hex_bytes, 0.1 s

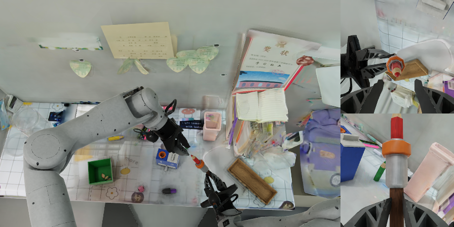R 135 1124 252, -29 29 91, 79 -47 40, 15. L 50 1028 313, 59 72 -37, 5 43 90, 42. Camera 1227, -1 91 41, 100 1 0

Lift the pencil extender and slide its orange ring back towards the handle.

80180E8007DC80E80CFFF7FF7FC8178008008007C7
